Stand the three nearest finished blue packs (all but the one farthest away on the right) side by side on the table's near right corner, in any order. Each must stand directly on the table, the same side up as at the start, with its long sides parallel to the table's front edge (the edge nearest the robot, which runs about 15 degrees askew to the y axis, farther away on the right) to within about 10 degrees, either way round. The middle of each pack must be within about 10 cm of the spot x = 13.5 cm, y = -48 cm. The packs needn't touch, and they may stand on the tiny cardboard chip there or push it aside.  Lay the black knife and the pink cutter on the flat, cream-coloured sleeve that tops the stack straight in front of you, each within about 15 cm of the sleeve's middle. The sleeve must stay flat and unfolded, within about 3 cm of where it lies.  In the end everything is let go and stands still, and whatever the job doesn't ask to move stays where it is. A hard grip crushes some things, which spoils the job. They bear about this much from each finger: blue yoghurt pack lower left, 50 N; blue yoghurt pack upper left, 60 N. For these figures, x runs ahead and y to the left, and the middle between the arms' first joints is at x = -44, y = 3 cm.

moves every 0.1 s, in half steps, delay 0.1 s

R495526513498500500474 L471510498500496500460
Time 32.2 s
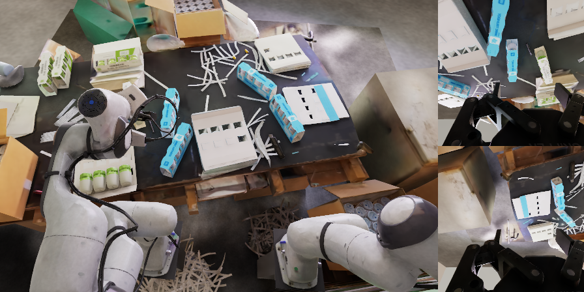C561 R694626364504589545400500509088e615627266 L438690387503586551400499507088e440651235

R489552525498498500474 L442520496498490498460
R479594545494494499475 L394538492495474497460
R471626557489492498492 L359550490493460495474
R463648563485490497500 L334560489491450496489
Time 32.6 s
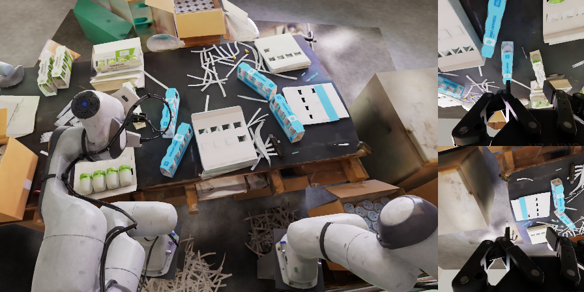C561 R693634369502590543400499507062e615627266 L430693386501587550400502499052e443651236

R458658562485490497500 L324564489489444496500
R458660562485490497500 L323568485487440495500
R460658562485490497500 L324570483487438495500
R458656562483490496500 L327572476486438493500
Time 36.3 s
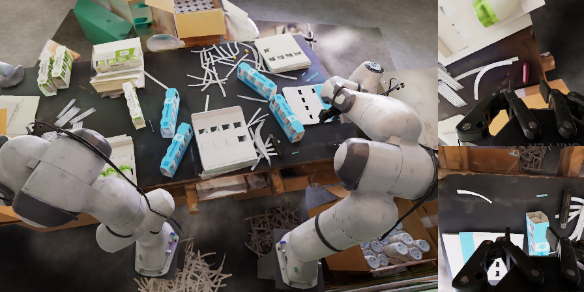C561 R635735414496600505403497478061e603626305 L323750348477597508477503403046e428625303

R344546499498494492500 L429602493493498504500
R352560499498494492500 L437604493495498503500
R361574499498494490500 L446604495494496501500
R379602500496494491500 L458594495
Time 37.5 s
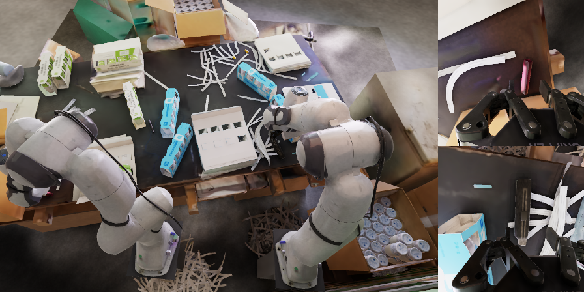C561 R590771414499600498405499470061e586633322 L310775348477597504483499402046e408638325

R504506511 L501504496
R504508509 L502504498
R503510505 L504502501
R503510505 L504502501
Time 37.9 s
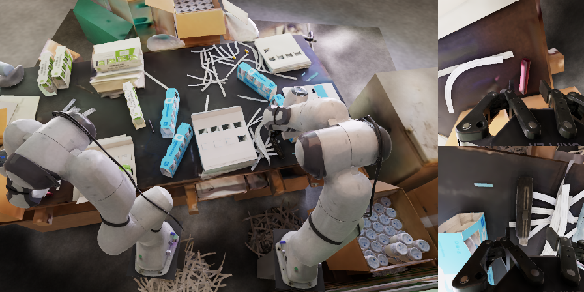C561 R590772415499600499405499470061e586633323 L309775348477597504481500402046e408638325

R503510503 L504502499
R502510502 L503502497
R502508500 L503502497
R500504500 L503502497
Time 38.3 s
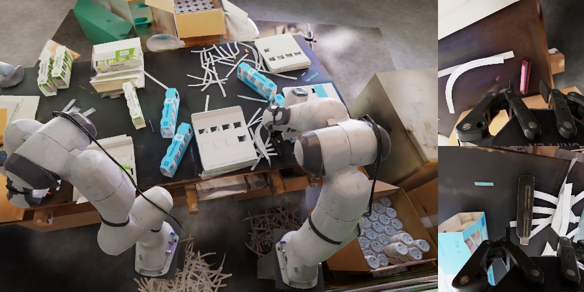C561 R590772415499600499405499470061e586634324 L309775348477597504481500402046e408638325

hold
hold
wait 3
R502516491500500500492 L496514501
R504534483500500500492 L492532502
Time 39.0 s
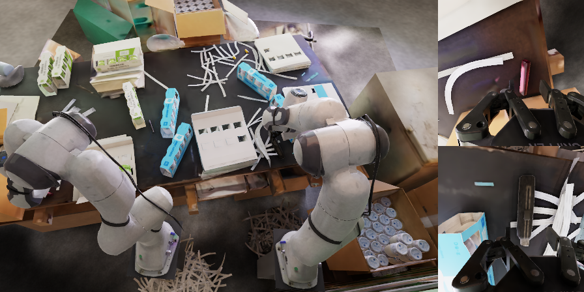C561 R590773415500600499405500470061e585634324 L310775347477597504481500402046e408638325

R506560478500500500493 L486552503
R507580474 L482568502
R508580480 L478566503
R507572486 L472558504
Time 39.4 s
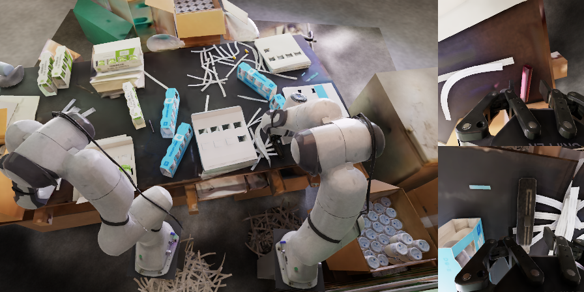C561 R590780413499600500405499470053e584636327 L310781347476597504482500402046e405640327

R505546493 L473536508
R503522497 L475518509
R502506500 L479504509
L484498510
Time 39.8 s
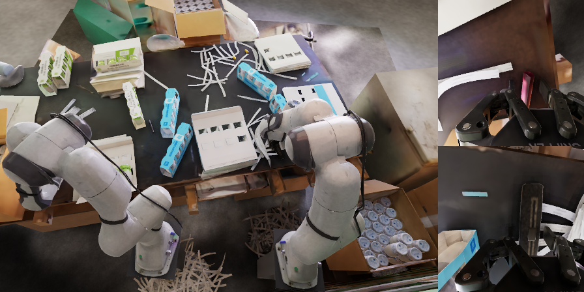C561 R591788412500600499405500470053e582639332 L309788347476597503482499402046e400644329

L485498507
L489500506
R500498500500500500460 L495502503502500500460
R498498498500500500460 L498504500500500498460
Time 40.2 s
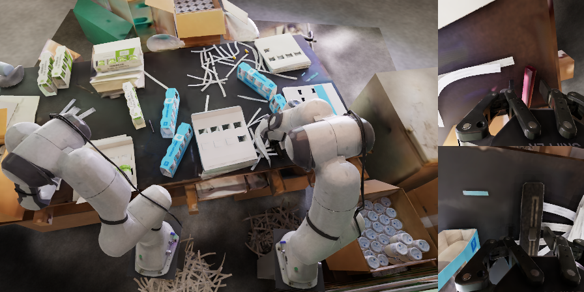C561 R591788412500600499405500470053e582639332 L307787348476597504481500402046e400645329

R498498498500500500460 L502504500500500498460
R498498498500500500465 L502502500500500498471
R500498498500500500470 L502502502500500498485
R500498498500500500470 L502502500500500498485
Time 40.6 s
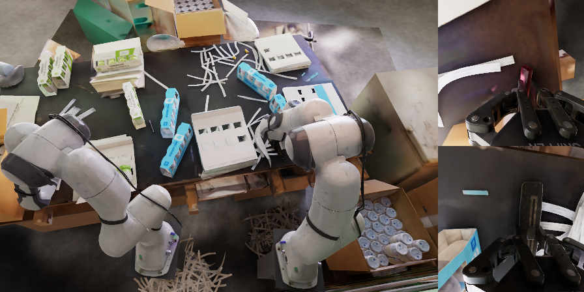C561 R591788412500600500405500470030e582639332 L306787348476597504481500402016e399645329

R500498498500500500470 L502502500500500500485
hold
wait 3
R500478498 L508476498
R500456498 L514450499
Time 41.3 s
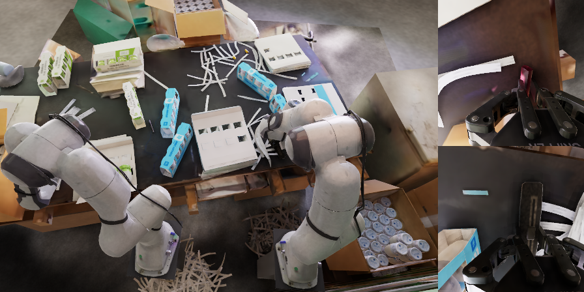C561 R591787412500600500405500470030e583639331 L306787348476597504481500402016e400645329

R500422498 L524402499
R501394494 L535356501
R502376489 L561320509
R501368487 L587302514
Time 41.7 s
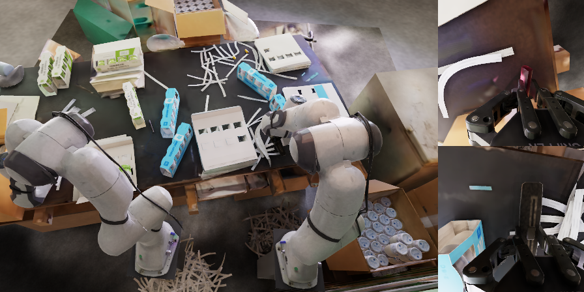C561 R591779414499600500405499469030e585636326 L305778349475597503480498402016e405640327

R501370485 L626330536
R502376483 L658364558505496497490
R503394485 L679418580505504497490
R503408487 L686456595505512497490
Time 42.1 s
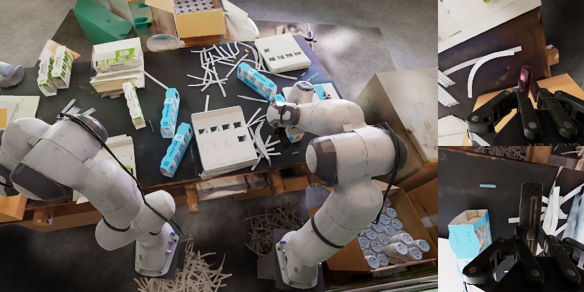C561 R591760413498600500405498469030e591629315 L318753356476597502481498402016e422628314

R504442491499502494490 L685480597504524499490
R505468495499502494490 L679490598502530500490
R507490496496502493490 L678488594502534502490
R507500496496502493490 L675484591502536502490
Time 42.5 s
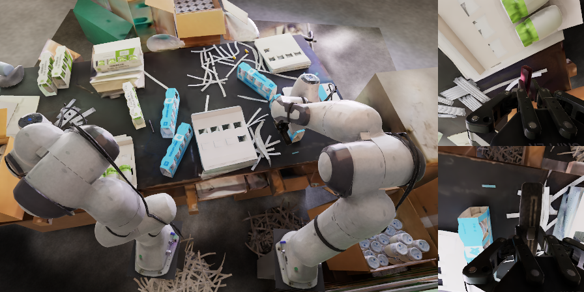C561 R590750412497600501405497469030e595626308 L343751373478597507469499405016e431625304

R508502498496502493490 L677482582503536503490
R508500500498502492490 L680480574503536503490
R508500500498502492490 L682480565503536503490
R505500503 L685480558503536503490
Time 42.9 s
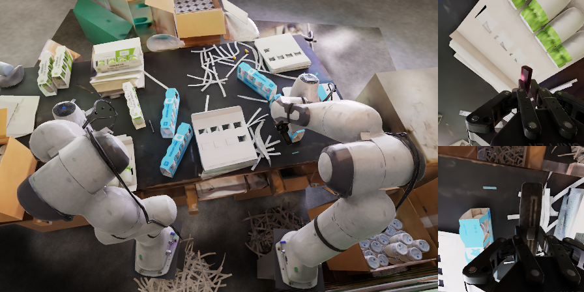C561 R591750412498600500405499469030e595626308 L369751388481598511451500413016e436624301

L684480548503536503490
R503500503 L685480542503536505490
R503500503 L685482534503536505490
R503500503 L686484529503536505490
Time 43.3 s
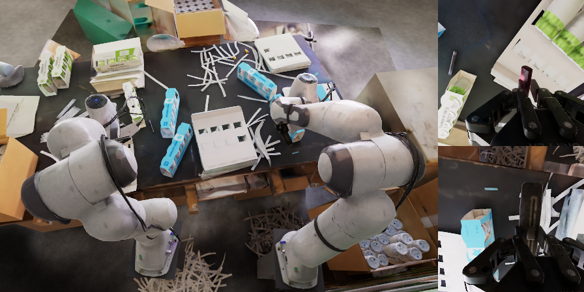C561 R591750412500600500405500470030e595626308 L396750399484598515434501425016e440623298

L687484521503536503490
L687486515503536503490
L688486506502536502490
L691488502502534502490
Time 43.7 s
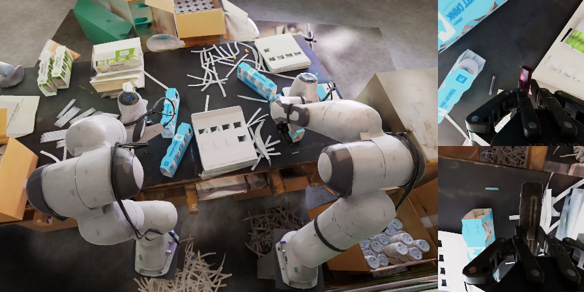C561 R591750412500600500405500470030e595626308 L425750405486597518420499440016e443623297

L690488498502534500490
L689488496504534499490
L687490496502534500490
L686490501502532500490
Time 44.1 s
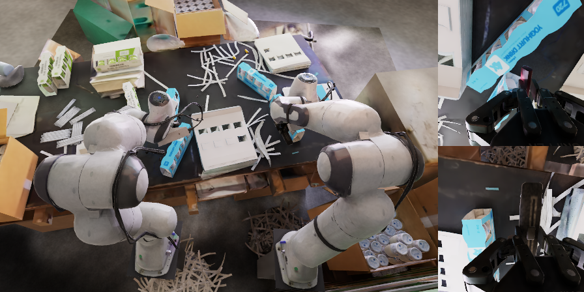C561 R591750412501600500405500470030e594626308 L454750406490597521409500459016e446623297

L686494509502528500490
L687500515502526500490
L672526518500516500490
L655548518498506500490
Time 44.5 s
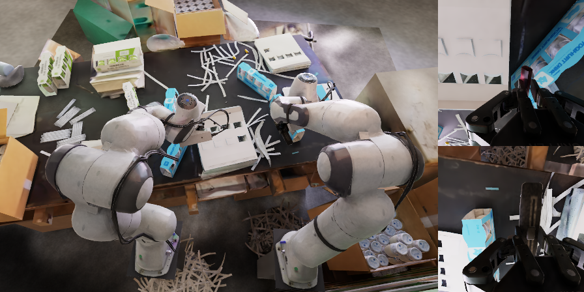C561 R591750412501600500405500470030e594626308 L482749406494597524403501475016e449623301

L604568518
L560576520
L523564522
L508548519506498501490
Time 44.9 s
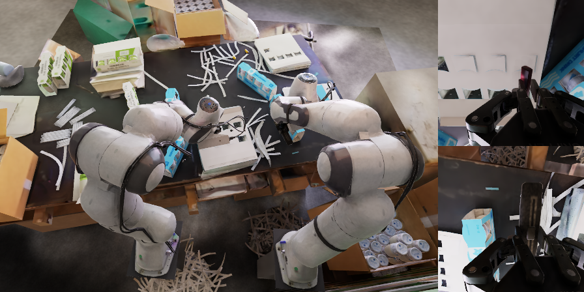C561 R591750412501600500405500470030e594626308 L498759406495598521403500477016e454625312

L502522518509500502490
L498502517509500502490
L497490515509500502490
L497486515508498500490
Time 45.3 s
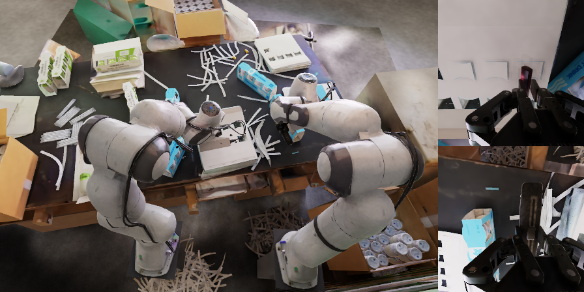C561 R591750412501600500405500470030e594626308 L499765407495598520403500477016e456627319

L497488513509498502490
L496488511509498502490
L498490509506500501490
L499492504
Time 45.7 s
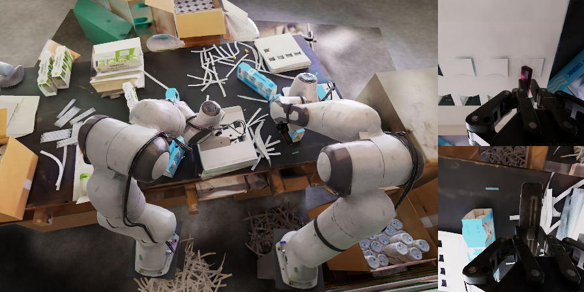C561 R591750412501600500405500470030e594626308 L499764408494597522403500476016e456627319

L498494502
L498494498
L498496498
L499496496
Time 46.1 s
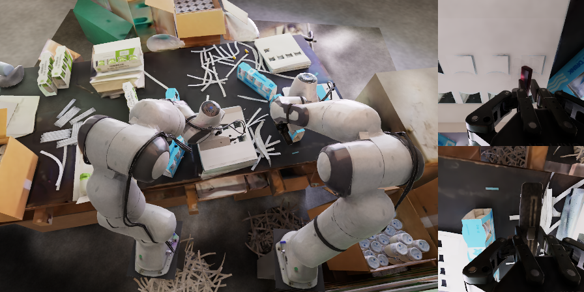C561 R591750412501600500405500470030e594626308 L499763409495597523403500477016e456627319

L499496496
L499498496
L499500494
L499502494
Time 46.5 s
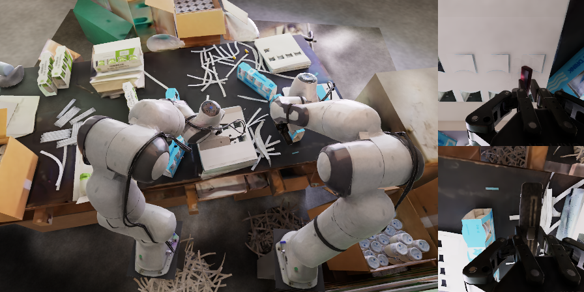C561 R591750412501600500405500469030e594626308 L499763409495597523403500477016e455627319

L499502494
L499502494
L499502494
L499500496
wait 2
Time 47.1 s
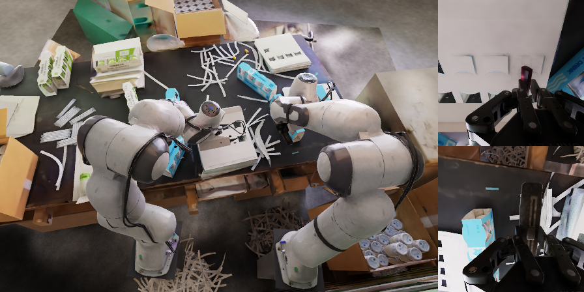C561 R591750412501600500405500470030e594626308 L499763409495597523403500477016e455626318

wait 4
L500512498
L500524498
L500534500
L503540503
L508536507
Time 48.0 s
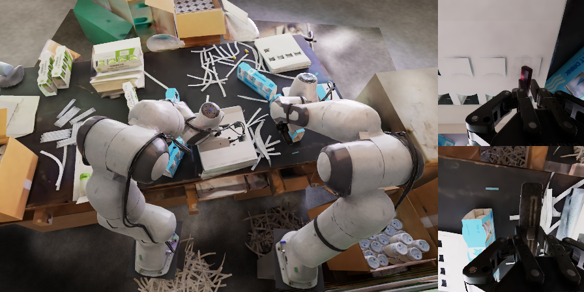C561 R591750412501600500405500470030e594626308 L498764408493597523403499476016e455626318

L510532508
L510524510500502498521
L510520510500502498521
L510516510500502498521
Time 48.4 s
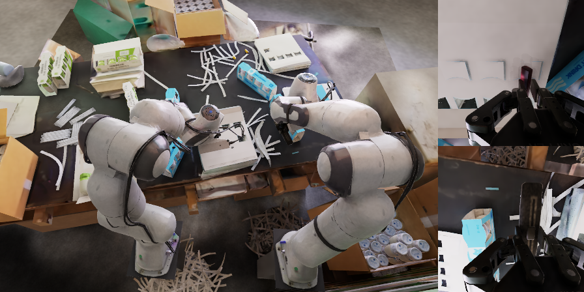C561 R591750412501600500405500470030e594626308 L497766407493597523403499476020e456627320

L510516510500500498511
R476504503 L510486510
R452506506 L508452510
R408512512 L493402508
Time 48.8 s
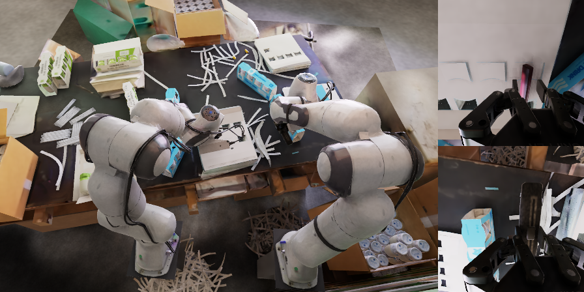C561 R590750412501600500405500469030e594626308 L498767408494597524403500476036e456627320

R375518519 L477360499
R344524526 L425358484496502501500
R327534533 L381370469494504501500
R320542539 L341410455491502498500
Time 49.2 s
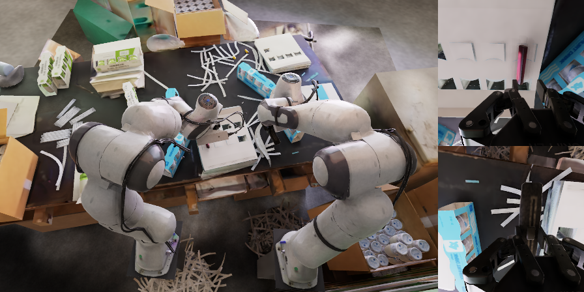C561 R573750412500600500405501469030e590627309 L494752411494597523403500476036e453625311

R319548543 L319446447489502496500
R331552543 L314470442487502495500
R345552542 L319480441487502495500
R379554534 L328482443486502493500
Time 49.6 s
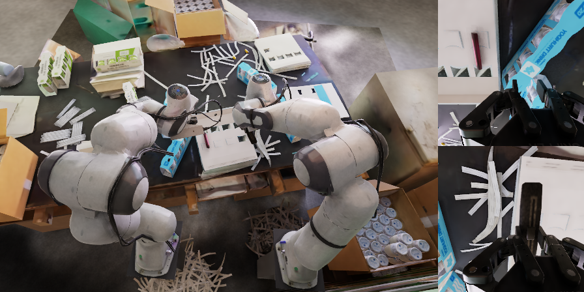C561 R546754415501600501405501469030e580631316 L467744408493598520403498476036e445623296

R406552531 L335478446486502493500
R443550522 L338476449488504490500
R469546517 L340474451488504490500
R483548514 L340474453488504490500
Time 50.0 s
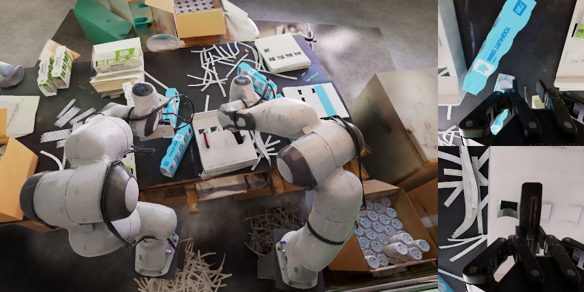C561 R534759418501600501405501468030e572636321 L438742403494599513403497475036e441623289

R488550511 L341474457488504490500
R488552509 L341470463488504492500
R488554509 L338468470489504494500
R487544507 L334470472489506494500
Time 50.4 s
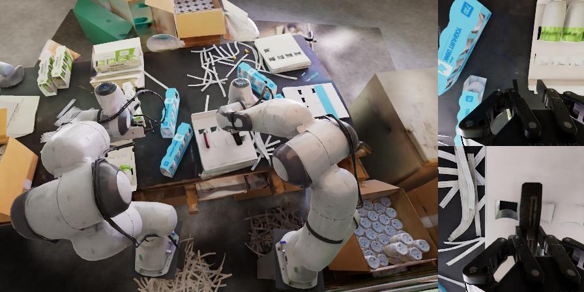C561 R533764419502600500405502469030e570638323 L412740396497600508403499474036e438624287

R489534506 L331474475487506495500
R489524506499500504518 L334480481487506497500
R490520508499500504518 L341484485487506497500
R490518508499500504518 L374488493489506496500
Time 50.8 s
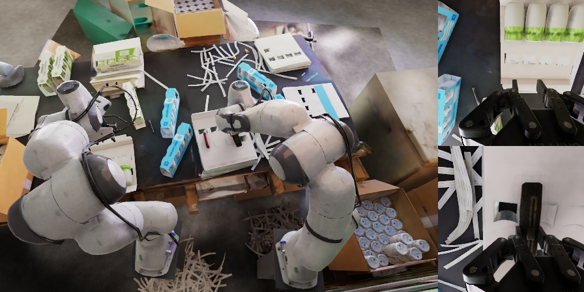C561 R533767419502600500405502470033e569639324 L386737391498600505403499475036e435624289

R493516508498498502511 L403490498491504496500
R497488507 L450492505492504493500
R499456504 L484494510496504493500
R492408500 L502494510498504490500
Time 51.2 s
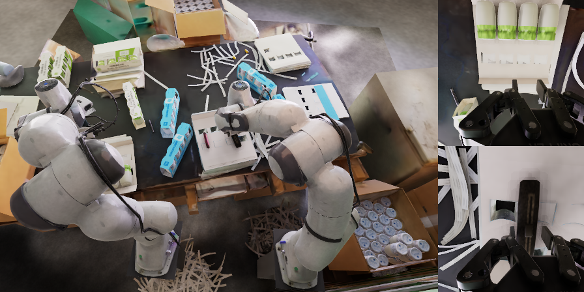C561 R531767420500600500405500470048e569639325 L370736389496600501403496475036e434624296

R488370490498502498500 L510492508500504490500
R447368473498514498500 L512490508500506490500
R411382456499526496500 L512490508500506490500
R378424445501536494540 L510492508500504492500
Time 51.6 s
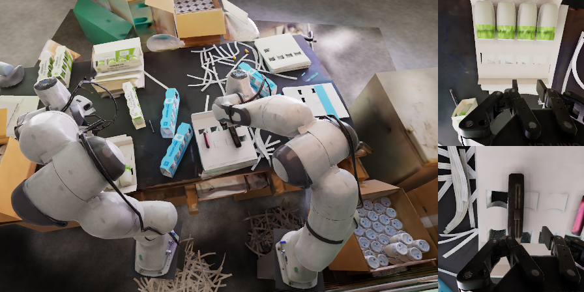C561 R525753420497600499404497473048e570637322 L370736390497600500403497475036e434624298

R361460442500542492540 L505496505
R355488445500544490539 L503500503
R359500455500544490525
R359506465500544490511
